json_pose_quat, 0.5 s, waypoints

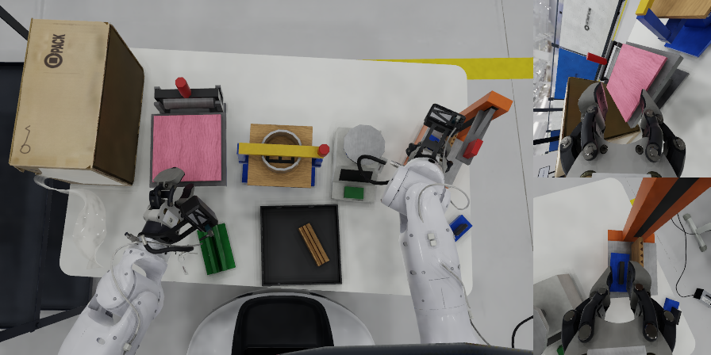R 508 -341 106, 55 -47 -69, -51 -84 16, 22. L 438 210 172, 89 -30 -35, -45 -43 -78, 54. Camera 300 40 983, 17 0 -99, -3 -100 0
{"right": {"position": [0.508, -0.341, 0.106], "rotation": [0.177, 0.894, -0.217, 0.351], "gripper": 0.022}, "left": {"position": [0.438, 0.210, 0.172], "rotation": [0.186, -0.650, 0.502, -0.539], "gripper": 0.054}}

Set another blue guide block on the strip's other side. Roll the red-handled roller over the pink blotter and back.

{"right": {"position": [0.499, -0.334, 0.113], "rotation": [0.179, 0.894, -0.212, 0.351], "gripper": 0.026}, "left": {"position": [0.465, 0.204, 0.188], "rotation": [0.090, -0.703, 0.368, -0.602], "gripper": 0.055}}
